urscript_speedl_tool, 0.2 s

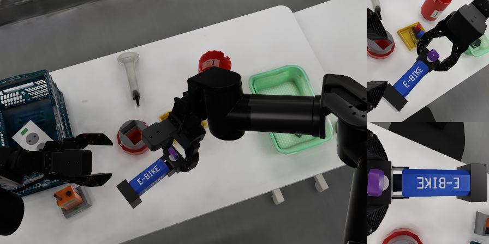R -20 1031 296, -20 94 -27, -63 9 77, 61. L -181 907 257, 56 79 24, -2 30 -95, 65. Camera 1166, 0 93 36, 100 0 0

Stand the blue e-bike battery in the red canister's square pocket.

speedl(in_tool([-0.021, -0.012, -0.159, 0.33, 0.13, -0.57]), a=5) # right
rq_move(204) # right
speedl(in_tool([0.082, -0.060, -0.051, -0.05, -0.12, 0.74]), a=5) # left
rq_move(91) # left
